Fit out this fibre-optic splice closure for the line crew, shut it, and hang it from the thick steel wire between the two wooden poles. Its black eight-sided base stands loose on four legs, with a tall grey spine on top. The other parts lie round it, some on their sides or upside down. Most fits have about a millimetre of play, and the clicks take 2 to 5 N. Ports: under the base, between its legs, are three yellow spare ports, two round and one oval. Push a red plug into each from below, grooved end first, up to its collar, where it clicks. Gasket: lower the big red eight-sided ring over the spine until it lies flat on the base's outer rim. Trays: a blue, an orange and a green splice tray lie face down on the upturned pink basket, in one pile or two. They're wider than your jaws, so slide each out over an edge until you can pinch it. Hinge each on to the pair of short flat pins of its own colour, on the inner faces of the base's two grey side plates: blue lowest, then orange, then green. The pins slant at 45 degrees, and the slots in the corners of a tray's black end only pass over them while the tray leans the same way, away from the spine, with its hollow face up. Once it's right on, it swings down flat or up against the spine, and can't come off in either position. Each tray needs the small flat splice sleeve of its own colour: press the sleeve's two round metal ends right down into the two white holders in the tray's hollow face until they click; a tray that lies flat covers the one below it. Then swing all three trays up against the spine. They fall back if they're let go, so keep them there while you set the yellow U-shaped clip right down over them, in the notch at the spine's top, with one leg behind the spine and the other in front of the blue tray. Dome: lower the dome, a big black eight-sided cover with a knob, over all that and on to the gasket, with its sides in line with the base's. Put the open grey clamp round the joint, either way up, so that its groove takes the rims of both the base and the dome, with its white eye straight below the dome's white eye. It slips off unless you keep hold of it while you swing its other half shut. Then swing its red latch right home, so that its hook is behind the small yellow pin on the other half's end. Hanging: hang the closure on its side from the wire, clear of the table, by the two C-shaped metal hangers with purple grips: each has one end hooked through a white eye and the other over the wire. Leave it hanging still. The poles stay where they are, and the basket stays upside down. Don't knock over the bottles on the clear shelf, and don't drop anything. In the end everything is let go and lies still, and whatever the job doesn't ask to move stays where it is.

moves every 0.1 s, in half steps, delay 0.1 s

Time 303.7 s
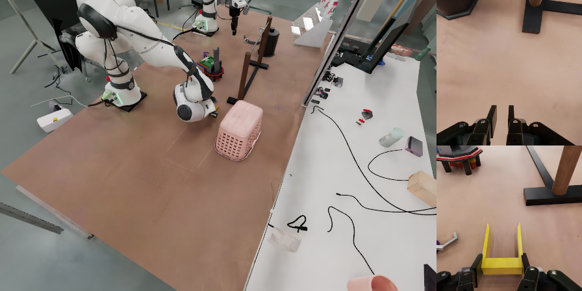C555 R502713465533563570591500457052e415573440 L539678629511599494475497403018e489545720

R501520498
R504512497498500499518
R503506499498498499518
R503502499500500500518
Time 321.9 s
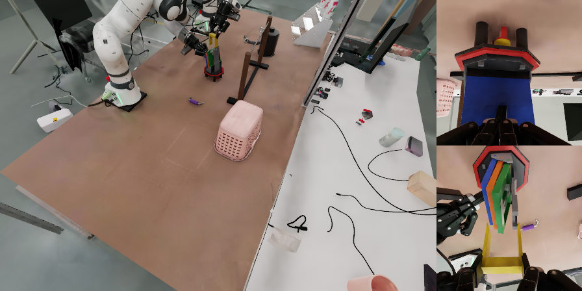C555 R500650557462576447573490433052e439591523 L497686563581543459546500589000e487571662

L509502491
L508500493
L504500495
hold
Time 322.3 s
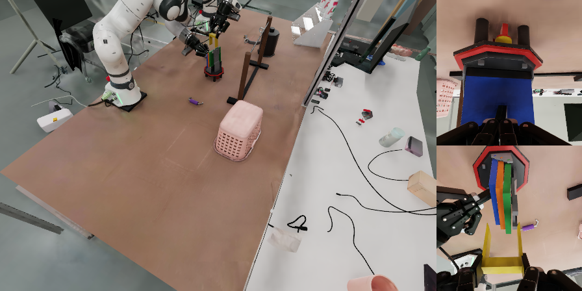C555 R500650557462576447573490433052e439591523 L499686561581543459545500589000e488572661

hold
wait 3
R503508504499500497490
R504518506
R503524504
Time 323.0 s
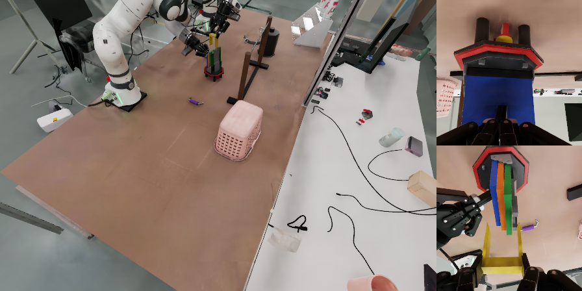C555 R501651557463577447573489433052e439591523 L499686561580543459546500589000e488572661

R503522499
R504520497
R503520499
R503524499
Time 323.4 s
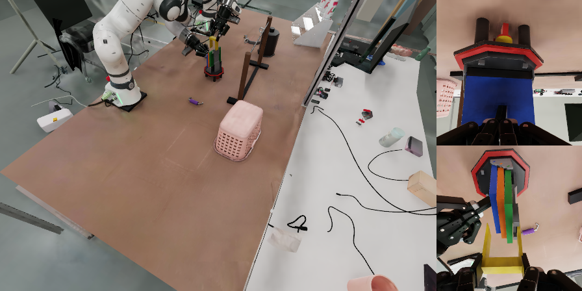C555 R501656557463576447573489433052e439592523 L499686561580543459546500589000e488572661

R503526499
R504530497
R504528497
R503528499
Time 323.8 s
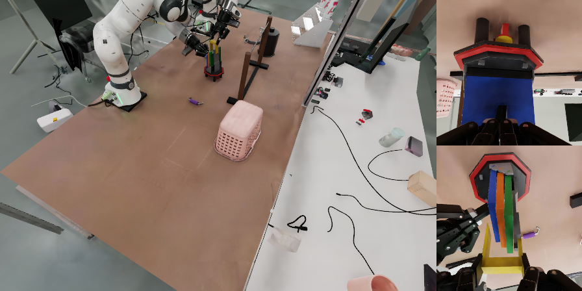C555 R501661557463576447573489433052e440592522 L499686561580543459546500589000e488572661

R503524499
R502518501
R503514499
R503512499
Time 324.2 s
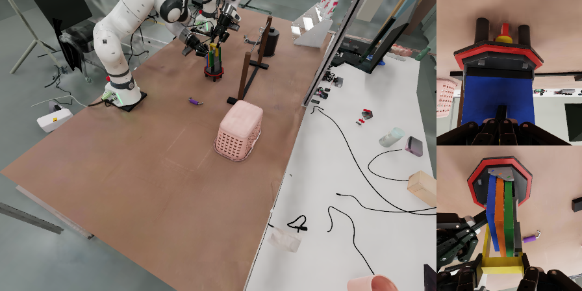C555 R502665557463576447573489433052e440593522 L499686561580543459546500589000e488572661

R501516498
R500512500
R500510500
R502510501
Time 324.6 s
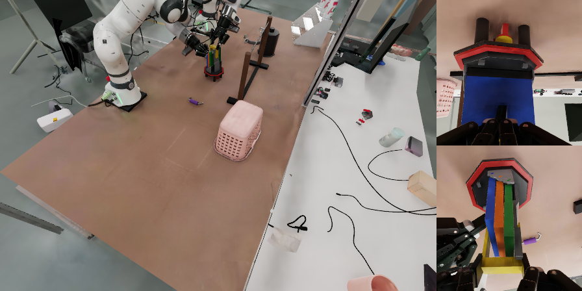C555 R502668557463576447573489433052e441593521 L499686561580543459546500589000e488572661

R503512499
R503508499501500498514
R502502501501500498511
R500502500501500498511
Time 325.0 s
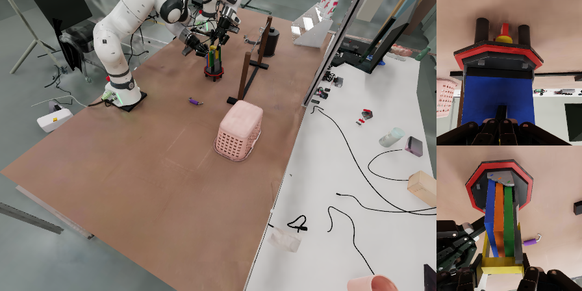C555 R502669557464577447573488433055e441593521 L499686561580543459546500589000e488572661

R500502500500500500505
hold
hold
hold
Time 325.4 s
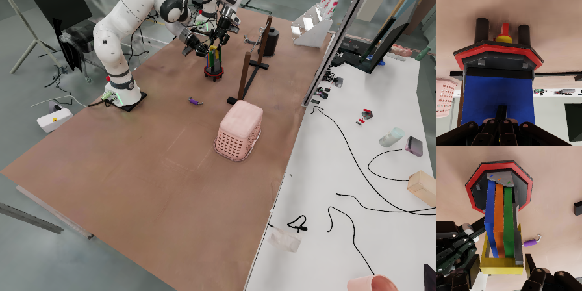C555 R502669557464577447573488433063e441593521 L499686561580543459546500589000e487571661

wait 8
R507482512 L477496516
R518464524 L456490532
R516454518 L464484558498496504540
R507458503501502498500 L491482571495490511540
R503474493 L513492552497492512540
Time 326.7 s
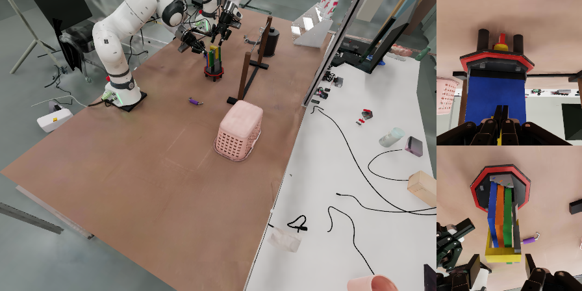C555 R504663560464577447573488433063e441598525 L493684569580543459544502590009e486568665

R490482469504506495500 L521494545498494514540
R486498474 L511502525498496508536
R473498454504506495500 L520498538499494511527
R471492444505506494500 L525494547496490514517
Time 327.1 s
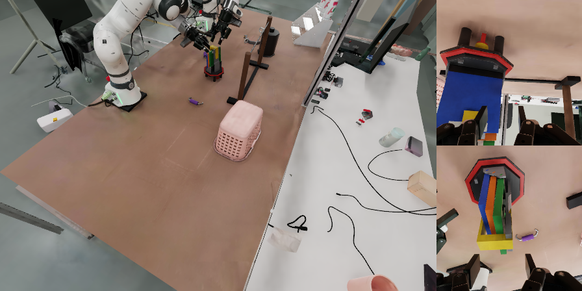C555 R503659555465579450571488430063e439588519 L496682578579549462540507592048e488562672

R476496456504504495500 L523496541499492513508
R475496455504506495500 L523492541497494512500
R474498452504508495500 L522496548495490515500
R466494431506508492500 L534494564496490518500
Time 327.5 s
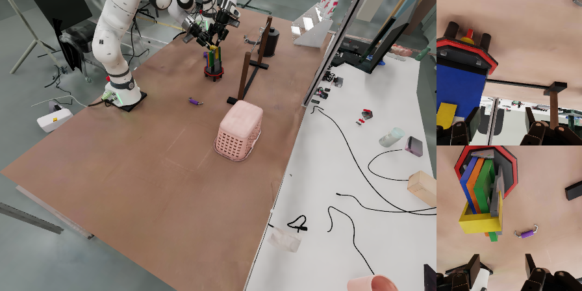C555 R499657546465581453568487427063e433575509 L501681586577554466533513594060e489557680

R476492451505506494500 L523492541497494512500
R475496460504504495500 L520494538497494512500
R475500455504506495500 L521498545495490515500
R469494430506508492500 L537492562495488520500
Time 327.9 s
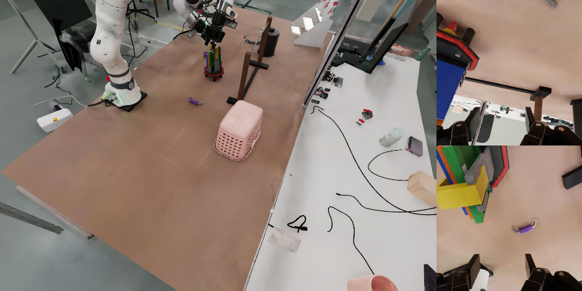C555 R495656537467584457565487425063e426565502 L506680595574559468527518595060e490552689

R476490451507506494500 L526490539497494512500
R474496461504504495500 L522496533499492511500
R474500452504506495500 L529498538498488514500
R468494428506510492500 L546490552498486519500
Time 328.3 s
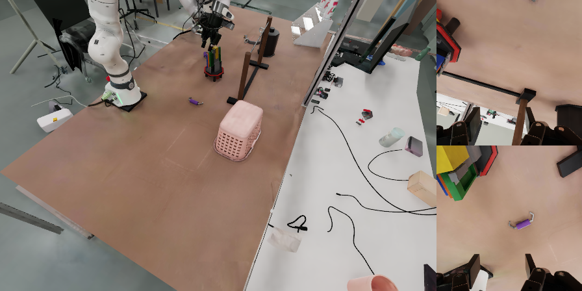C555 R490654525469587461560486421063e414556496 L513679605570566472516524596060e489548701

R478492452507506494500 L530488534497494512500
R476496462504504495500 L527494528499492511500
R475498455505506494500 L536496532499488513500
R467492429506510492500 L555490543500486515500
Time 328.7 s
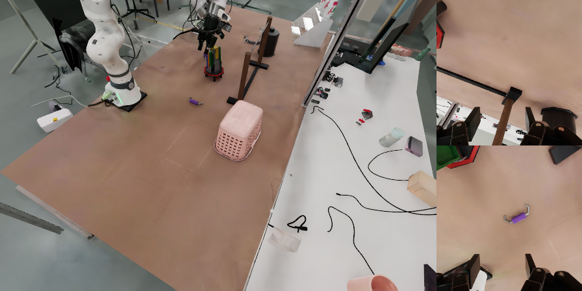C555 R485652514471589465556487419063e403551494 L520677613566572476506526596060e488546711

R476492451505506494500 L533488529499494511500
R478498461504504495500 L529494522500492509500
R475498453507506494500 L542494524499486511500
R467490429508508493500 L562490533500484513500
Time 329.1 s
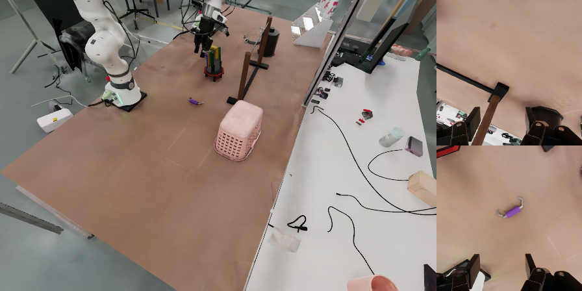C555 R481650504473591469552487416063e392548493 L529675620562576481496527596060e487545719

R476492456505506494500 L535490521499492511500
R478500463504506495500 L532492517500492509500
R476498451505506494500 L544492518500488509500
R468490428508508493500 L567488527503484512500
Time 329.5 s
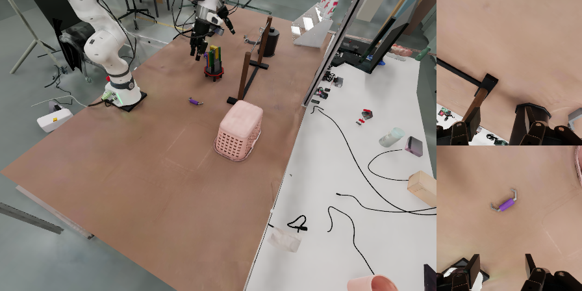C555 R476649493475593473548488413063e382547493 L539674626558580487486526595060e487545723

R476492458505506494500 L541492512500492509500
R491504491 L536492508501492507500
R502508505 L548490511503488508500
R499504502 L573486519504484511500
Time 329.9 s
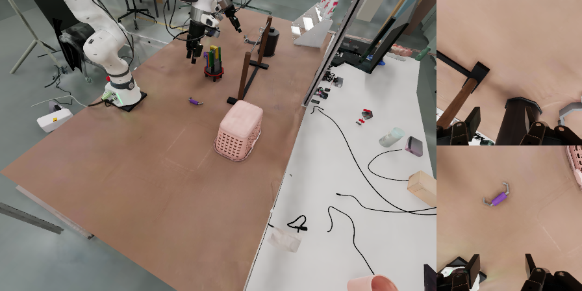C555 R473647486478594476545488412063e374546493 L549672630554584493476524594060e489545724

L571488513503484512500
L565492513504484511500
L566490511505484509500
L570488511505484509500
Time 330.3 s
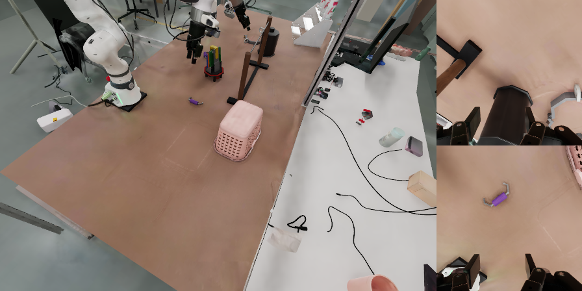C555 R473647486478594476545488411063e375546493 L564670634548587501463519591060e492545722

L567490512504486511500
L567488512504486511500
L569488512505484509500
L568488510505484509500
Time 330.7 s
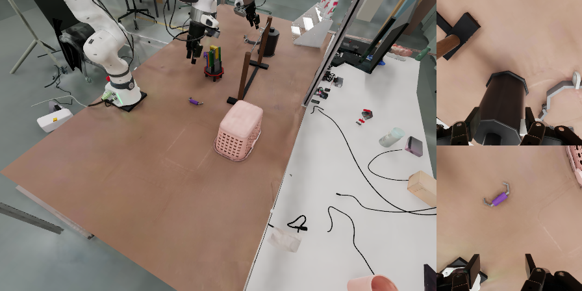C555 R473648486478595476545488411063e374546493 L576668638543590508453515587060e496545718

L569490508504484511500
L570490511504484511500
L571488513504484511500
L564488510503486508500
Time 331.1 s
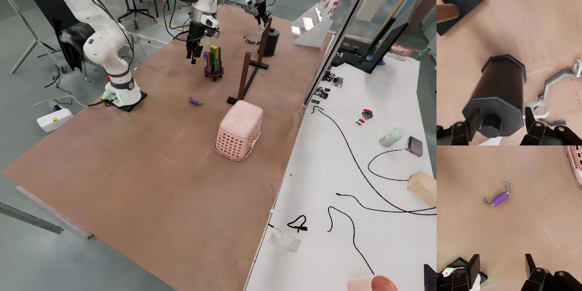C555 R473648486478595476545488411063e374546493 L592665642535592517440508580060e503547712

L542492504502492505500
L532496502502494505500
L528496502502494505500
L536494504502494505500
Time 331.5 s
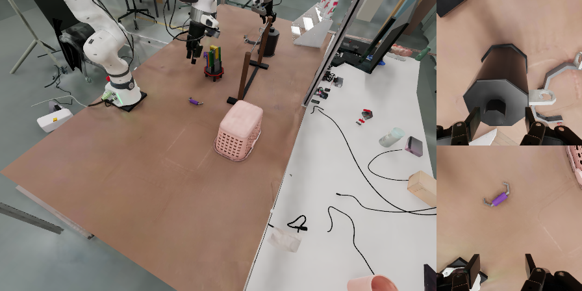C555 R473648486478595476545488411063e374546493 L600664643530593521435504576060e507548707

L530496503501494503500
L520496500501494503500
L518496500
L518496500501498503500
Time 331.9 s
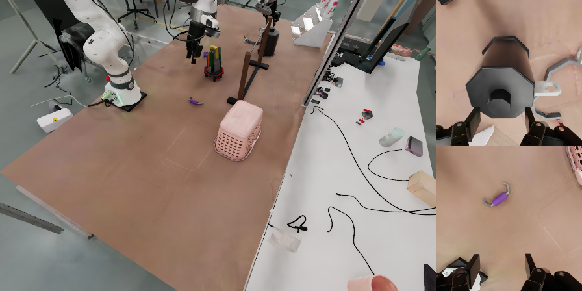C555 R473648486478595476545488411063e374546493 L606663645527593523431502573060e510549705

L515498500501498503500
L517498501501496503500
L516498499
L510498498
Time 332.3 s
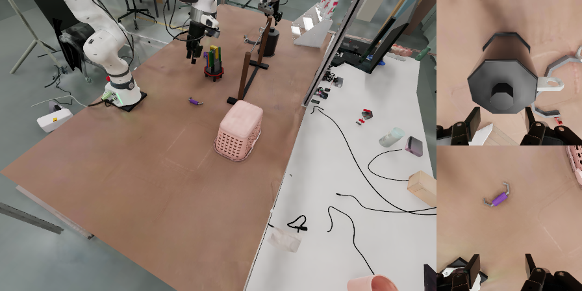C555 R473648486478595476545488411063e374546493 L608663645525594525430500571060e512550703

L504500495
L502498496
L502498496
L502498496
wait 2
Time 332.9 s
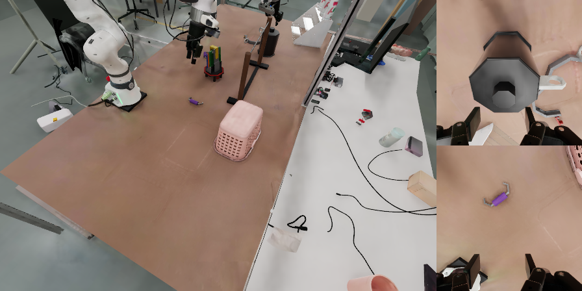C555 R473648486478595476545488411063e374546493 L609662645525594525430500571060e512550703

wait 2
L502524501499500502500
L499548502
L502556501
L503542504
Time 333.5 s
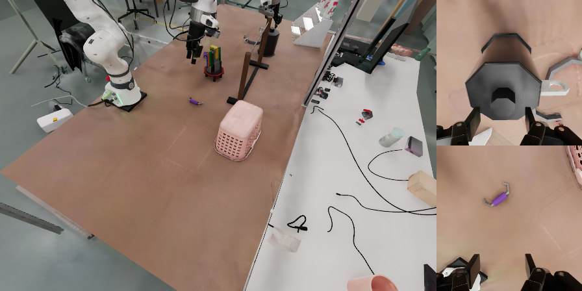C555 R473648486478595476545488411063e374546493 L609669645523594525430499571060e514551701

L506522505
L507520508
L507518503
L504512502
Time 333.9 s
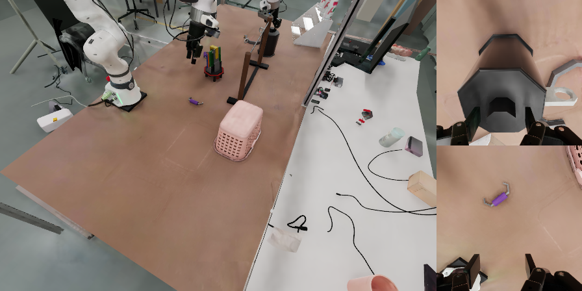C555 R473648486478595476545488411063e374546493 L610674646524594524430499571060e516552699

L502504501
L502504501
L502504501498500499460
L502504501498500499460
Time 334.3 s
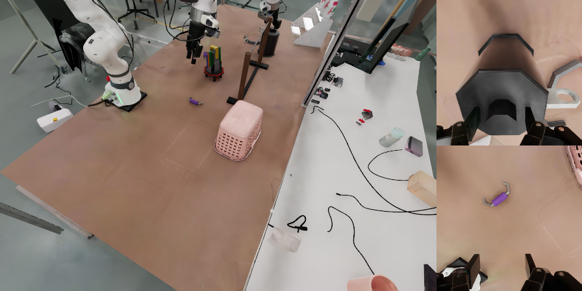C555 R473648486478595476545488411063e374546493 L610675646524594524430499571058e517553698

L501502503498500499460
L499500502500500500460
L499502502500500500463
L499502502500500500463
